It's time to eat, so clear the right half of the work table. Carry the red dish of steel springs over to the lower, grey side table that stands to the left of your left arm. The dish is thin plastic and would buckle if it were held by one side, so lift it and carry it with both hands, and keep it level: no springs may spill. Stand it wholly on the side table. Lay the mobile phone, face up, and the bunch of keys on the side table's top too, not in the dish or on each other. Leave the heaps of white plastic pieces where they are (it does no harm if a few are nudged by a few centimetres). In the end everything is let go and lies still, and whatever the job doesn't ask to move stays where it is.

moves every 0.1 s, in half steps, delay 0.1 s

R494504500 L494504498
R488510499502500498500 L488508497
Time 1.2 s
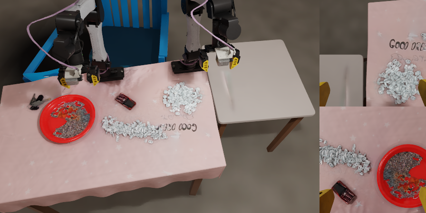C559 R418715404506589456401501489094 L553714420508588454401502486094

R474524498506498496500 L470516494
R462538497508496495500 L453522490498498502500
R452552494513494491460 L437526489496496504460
R446558492513490489460 L433528487494492504460
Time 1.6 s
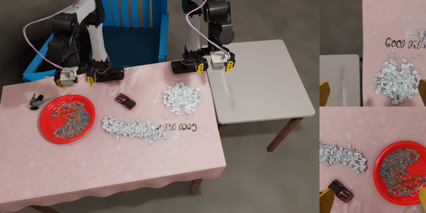C559 R413719404505591459400502492085 L547718419506589456401501489085

R444558492509488487462 L431528483492490503463
R446558492507486484482 L433528479492488503483
R448556494505486482491 L435528479490486505491
R448556492503486480500 L435528479490484505500
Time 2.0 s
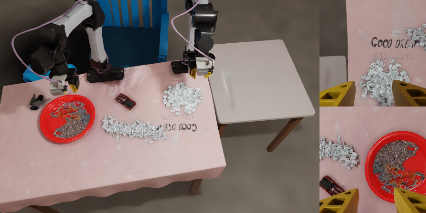C559 R401728404511593466401509493039 L534724417503589455400499491039

R448558492501486480500 L433526479490484505500
R448558494499488480500 L431524479488486505500
R450556494496488480500 L431526479488486505500
R448554496496490478500 L433532479490486505500
